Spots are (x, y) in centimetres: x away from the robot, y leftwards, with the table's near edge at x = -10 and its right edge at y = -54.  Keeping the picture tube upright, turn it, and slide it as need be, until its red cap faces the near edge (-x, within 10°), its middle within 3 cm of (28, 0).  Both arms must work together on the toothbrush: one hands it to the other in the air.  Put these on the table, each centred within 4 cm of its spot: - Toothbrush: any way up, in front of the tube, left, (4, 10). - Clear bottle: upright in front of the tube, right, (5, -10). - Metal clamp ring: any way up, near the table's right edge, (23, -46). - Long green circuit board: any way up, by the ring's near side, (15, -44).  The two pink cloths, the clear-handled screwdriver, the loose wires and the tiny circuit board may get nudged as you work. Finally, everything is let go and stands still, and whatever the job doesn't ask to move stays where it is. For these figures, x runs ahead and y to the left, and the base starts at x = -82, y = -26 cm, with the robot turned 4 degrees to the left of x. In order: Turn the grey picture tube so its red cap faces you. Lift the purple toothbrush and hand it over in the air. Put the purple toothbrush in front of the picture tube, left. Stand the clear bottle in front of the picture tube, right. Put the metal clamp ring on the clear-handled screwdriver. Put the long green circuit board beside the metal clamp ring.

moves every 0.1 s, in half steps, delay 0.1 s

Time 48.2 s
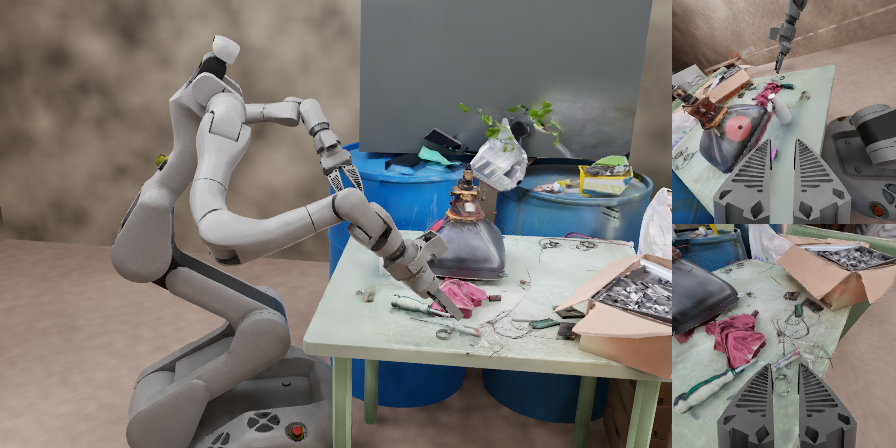C520 R579687622560575528543500410047e449636598 L520660755540565435409536480042e401598830 E500530

R652440513504504488500e618470512
R655436510504504487500e617464516
R656434504502504486500
R633438504502504486500
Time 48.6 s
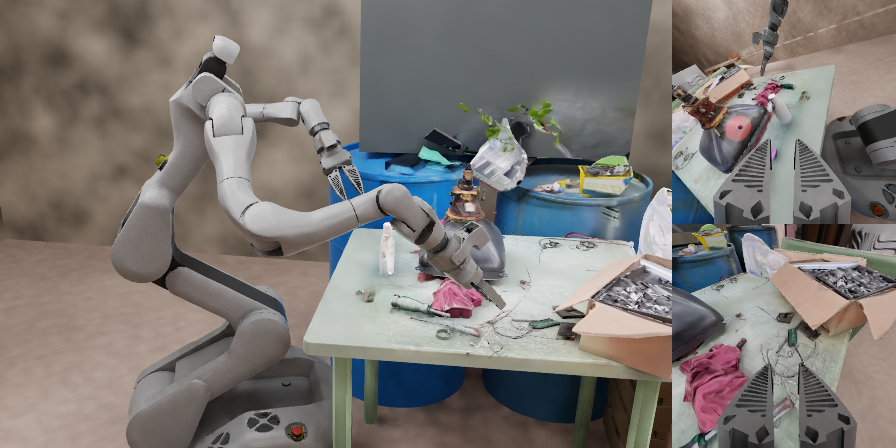C520 R605681626563572529541501409047e471632601 L520660755540565435409536480042e401598830 E500530

R610440506504502488500
R562466506503500494500
R526476500
R506492501
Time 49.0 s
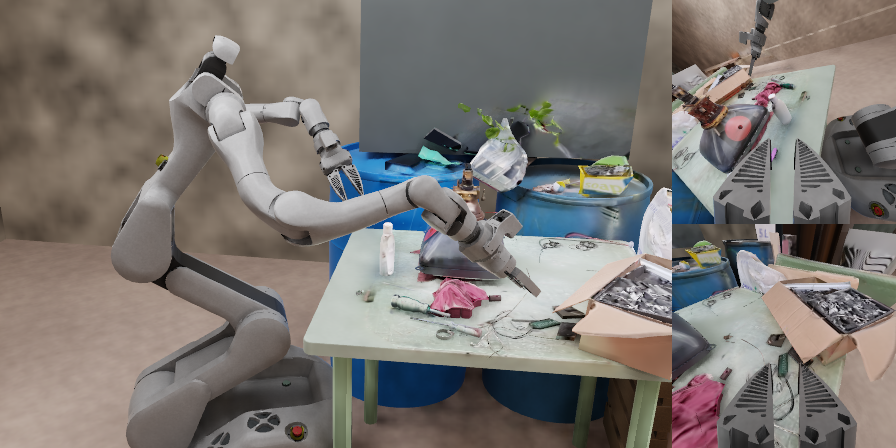C520 R622674627567568529540499408047e484628607 L520660755540565435409536480042e400598830 E500530

hold
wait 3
R511522508502506498500
R521546518502510498500
R528564525502510500500
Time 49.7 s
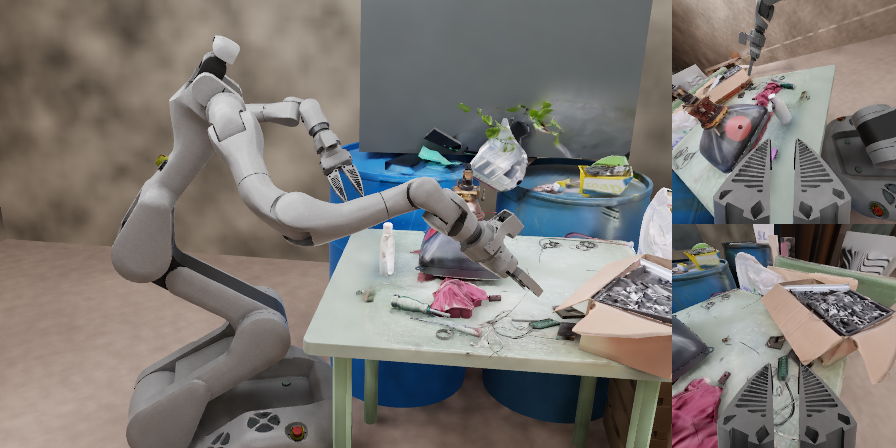C520 R624676628568567528538500408047e485630609 L520660755540565435409536480042e400598830 E500530

R534570528500510502500
R545562524500508500500
R549558523
R550550517
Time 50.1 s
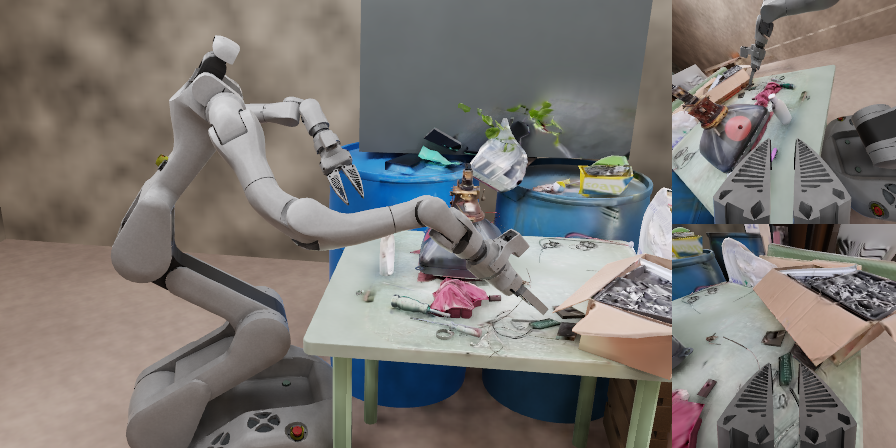C520 R631690633569568524533500406047e489634618 L520660755540565435409536480042e400598830 E500530

R548544518
R533528512
R519512509
R508508503
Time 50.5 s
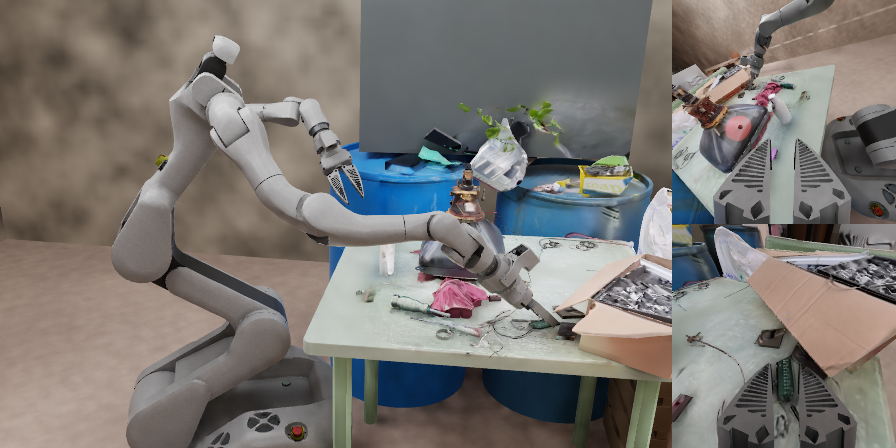C520 R638699635569568524533500405047e495633626 L520660755540565435409536480042e400598830 E500530

R504510503
R502506500
hold
hold
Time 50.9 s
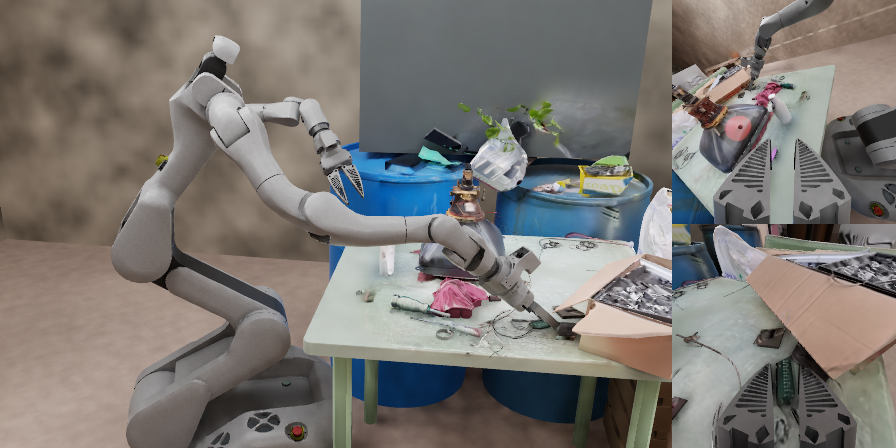C520 R639700635570568524532500405047e496632627 L520660755540565435409536480042e400598830 E500530

hold
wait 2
R500500500500500500460
R500500500500500500460
R500500500500500500472
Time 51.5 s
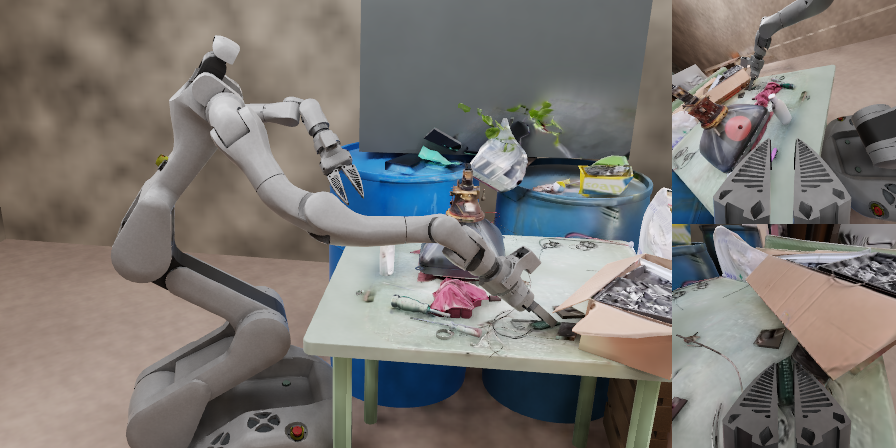C520 R639700635570568524533500405028e496632627 L520660755540565435409536480042e400598830 E500530

R500500500500500500473
R500500500500500500473
R500500500500500500473
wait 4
R489482496
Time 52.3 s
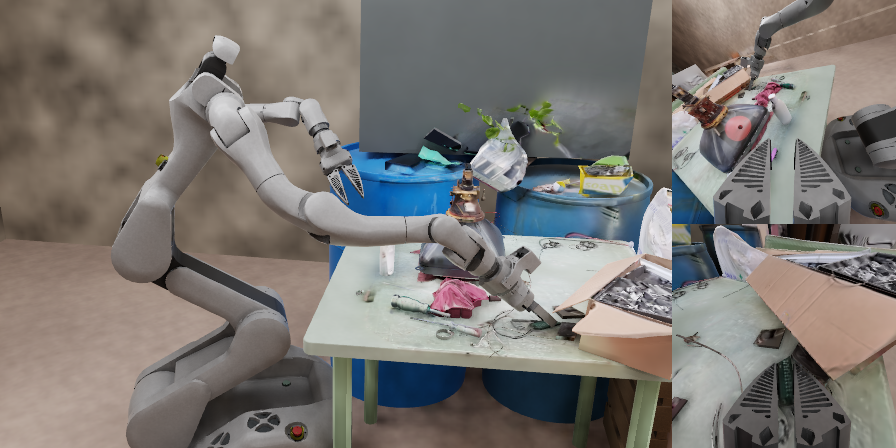C520 R639700635570568524533500405027e495632626 L520660755540565435409536480042e400598830 E500530

R477464492
R445442476
R418434468
R384460468498502502490
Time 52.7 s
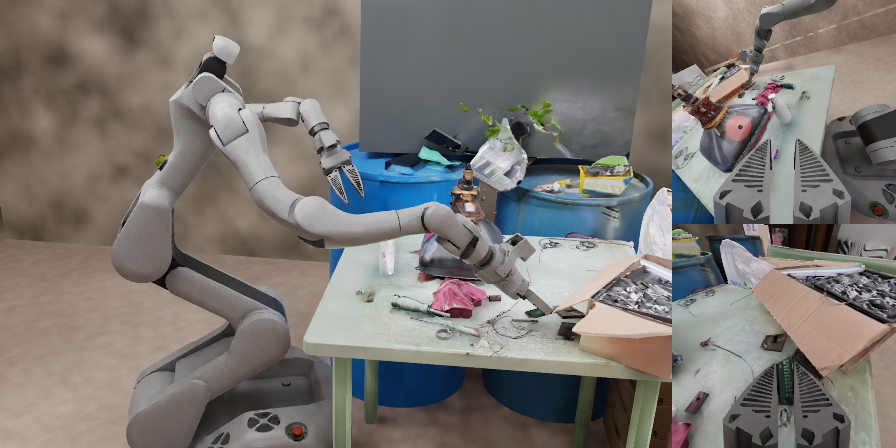C520 R633689634570566525533501406027e489634620 L520660755540565435409536480042e400598830 E500530

R362488476497504504490
R346522488497504506490
R343536493497504506490
R340544499499506506490
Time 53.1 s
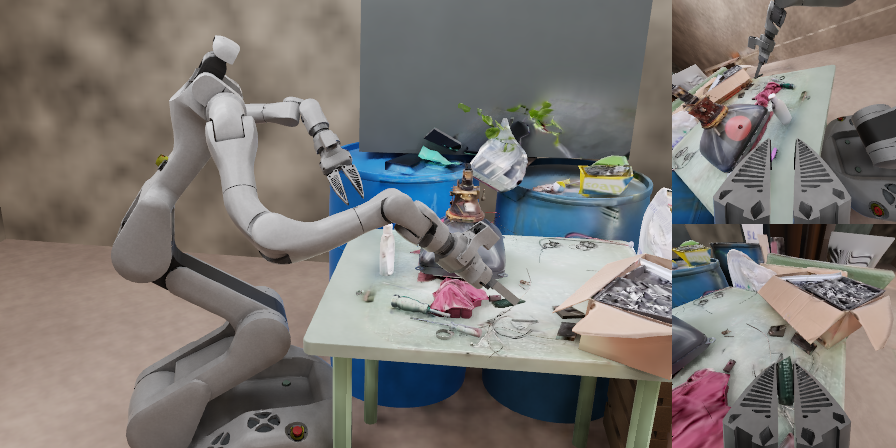C520 R609682629572566522529500404027e468640610 L520660755540565435409536480042e400598830 E500530

R342542501499506506490
R341542503501506504490
R343540502501506504490
R350540501501506504490
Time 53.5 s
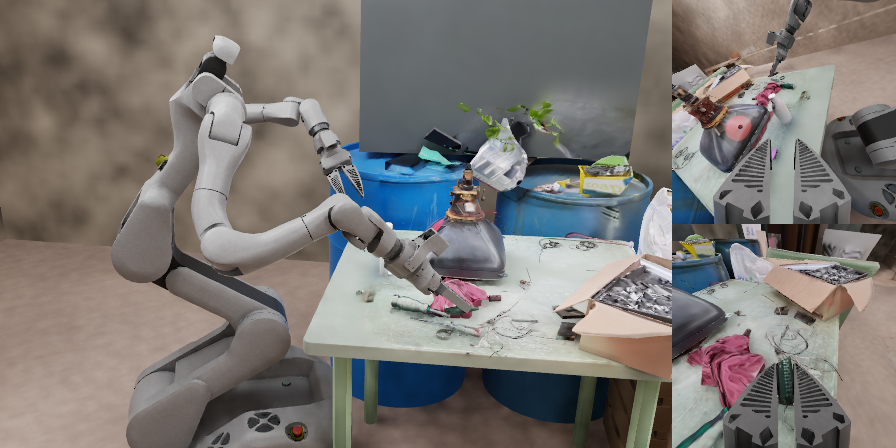C520 R581687628573566518525499403027e441646609 L520660755540565435409536480042e400598830 E500530

R356536498499506504490e344476508
R399548495499506504490e384472504
R438558497
R470546497
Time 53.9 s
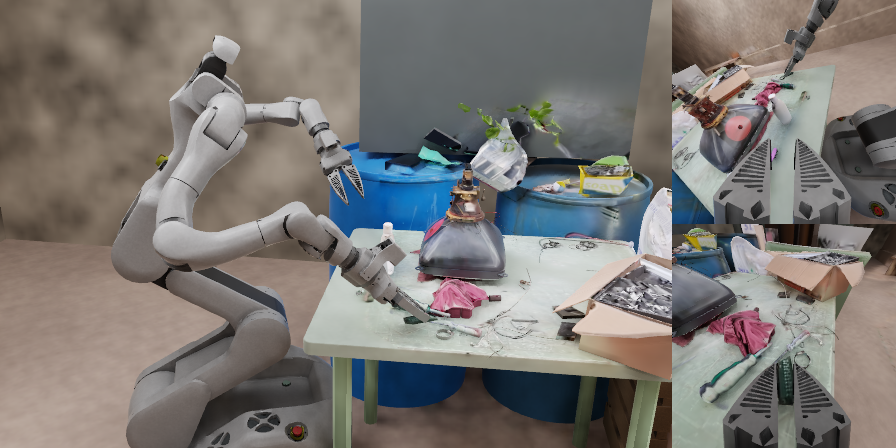C520 R559694628573567516522500402027e417644611 L520660755540565435409536480042e400598830 E500530

R487532496
R494516499500500500517
R496506499500500500517
R496504499500500502516
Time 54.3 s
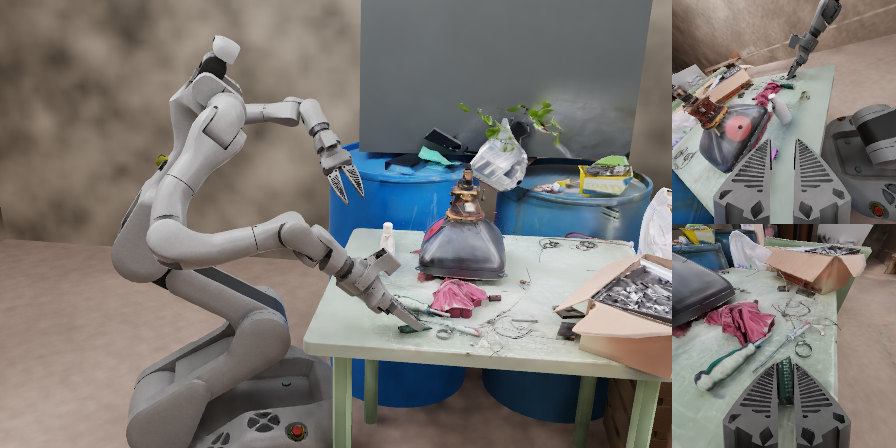C520 R557699628573567516521500402033e412643611 L520660755540565435409536480042e401598830 E500530

R496504499
R496504499
hold
hold
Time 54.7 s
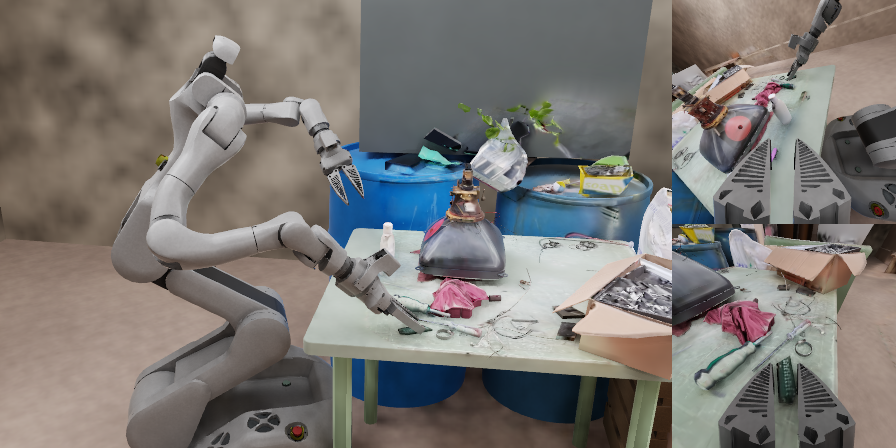C520 R556699628572567516521500402042e412642611 L520660755540565435409536480042e401598830 E500530

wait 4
R487476496
R473452493
R465418492
R459402493
R470414495
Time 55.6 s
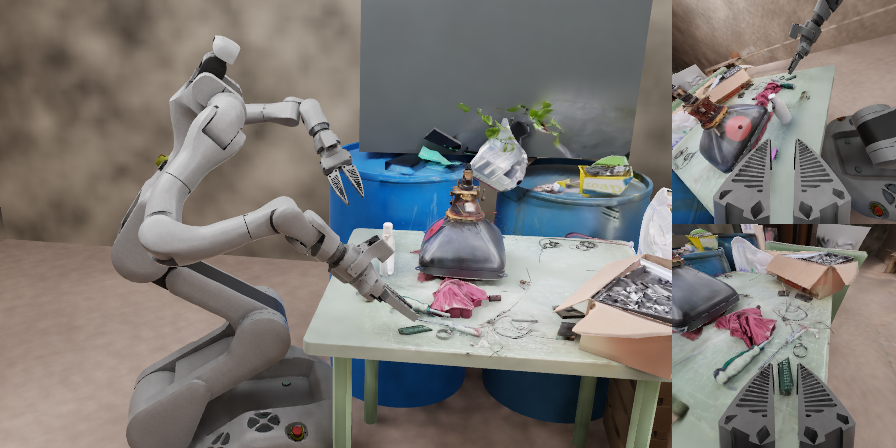C520 R551687626572568516521500402042e410641610 L520660755540565435409536480042e401598830 E500530

R484434499
R498462500e508494487
R504482499e498490487
R503494496
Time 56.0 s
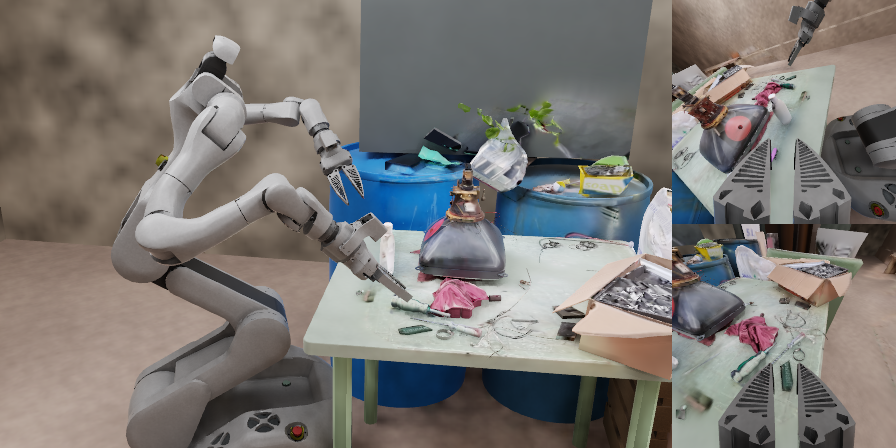C520 R547677626571568516521501402042e412641609 L520660755540565435409536480042e401598830 E500530

R503496496
R503496496
R503496496
R503496496
hold
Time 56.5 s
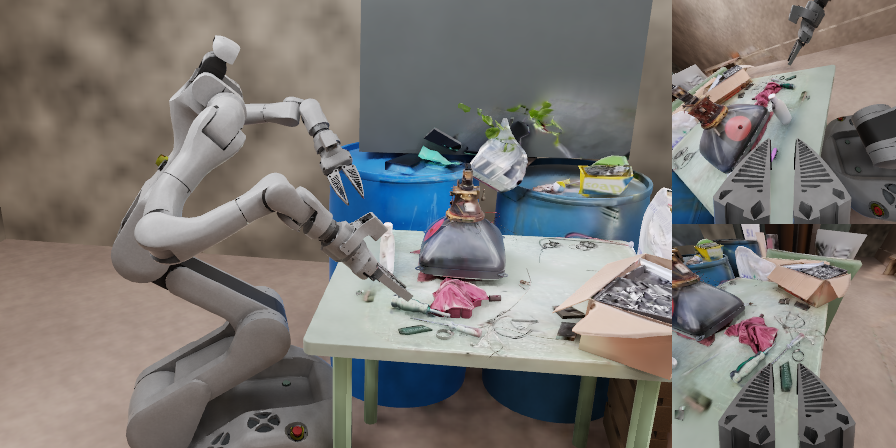C520 R548677626572568516521500402042e411640608 L520660755540565435409536480042e401598830 E500530

hold
hold
hold
hold
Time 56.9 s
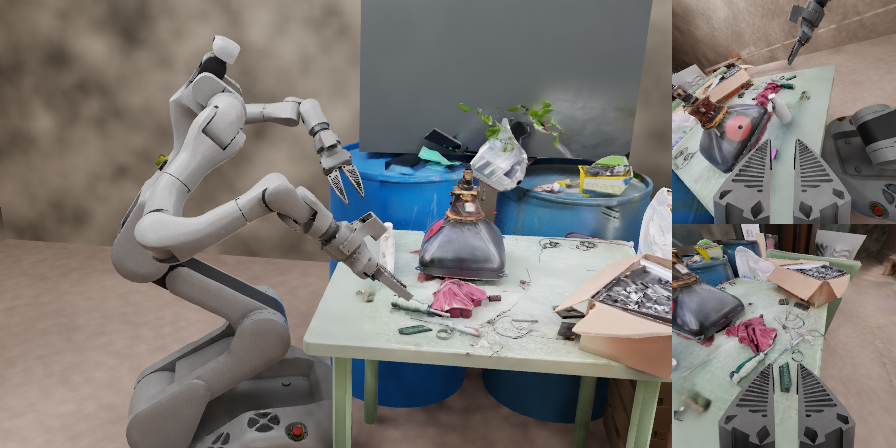C520 R548676626572568516521500402042e412640608 L520660755540565435409536480042e401598830 E500530

hold
hold
hold
hold
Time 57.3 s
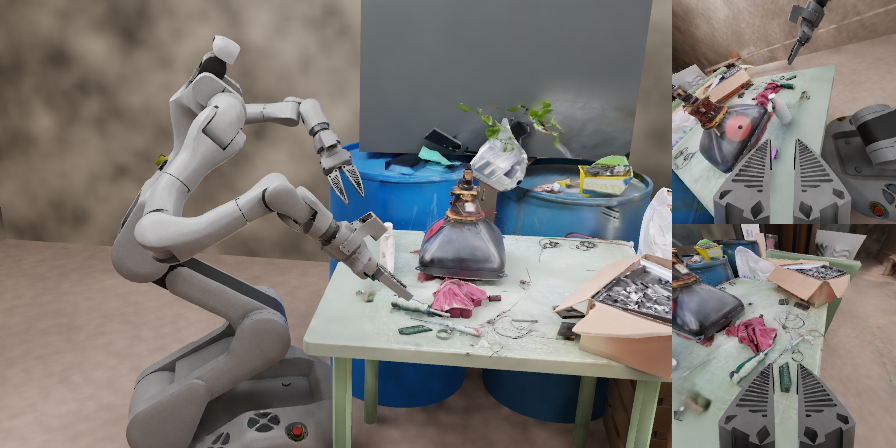C520 R548676626572568516521500402042e411640608 L520660755540565435409536480042e401598830 E500530

hold
hold
hold
hold
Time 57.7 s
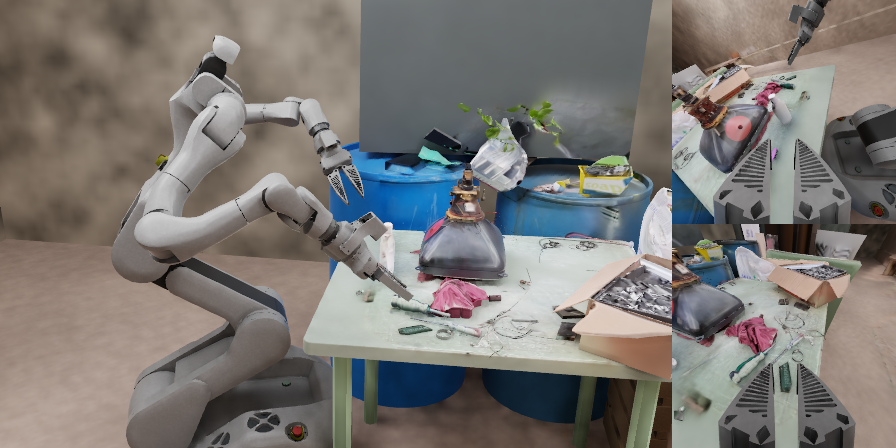C520 R548676626572568516521500402042e411640608 L520660755540565435409536480042e401598830 E500530

done
